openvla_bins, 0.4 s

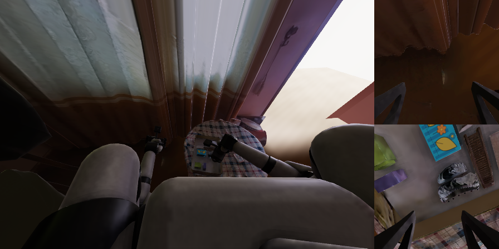R 191 214 690, -9 64 76, 57 -59 57, 61. L -223 117 784, -14 -3 99, 97 18 14, 89. Base. Camera 722, 0 -70 -72

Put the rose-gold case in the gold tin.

175 122 134 134 154 163 173 128 128 128 128 128 128 254 128 128 128
